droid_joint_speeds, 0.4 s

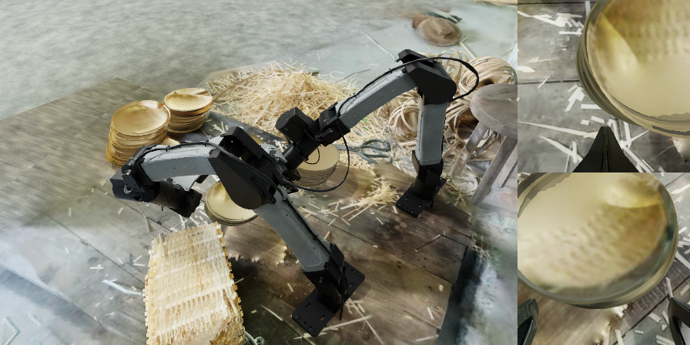R joints 42 104 60 -3 -15 -15, 313 116 82, 31 64 -70, 90 -44 0, 98. L joints 24 128 105 -79 36 109, 395 300 86, 9 -61 -79, -99 -16 1, 0. Camera -166 633 792, 51 -52 -69, -71 -70 0

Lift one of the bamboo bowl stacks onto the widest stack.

[0.05, 0.33, 0.03, 0.35, 0.02, 0.05, 0.00, -0.03, -0.06, -0.40, 0.42, 0.02, -0.03, 1.00]
